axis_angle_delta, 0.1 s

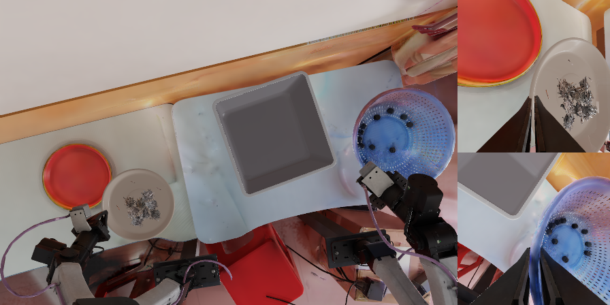R 271 -262 260, 53 13 -84, 66 -69 31, 12. L 224 529 75, 52 -27 -81, 11 -92 38, 3. Camera 395 166 1109, -2 -6 -100, -12 -99 6

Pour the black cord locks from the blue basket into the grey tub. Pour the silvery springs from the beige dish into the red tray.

right position: 0.2 2.1 1.3; rotation: -0.42 0.72 -0.55 0.3; gripper: 0.0
left position: 0.0 2.3 0.1; rotation: 0.03 -0.02 1.00 1.8; gripper: 0.0
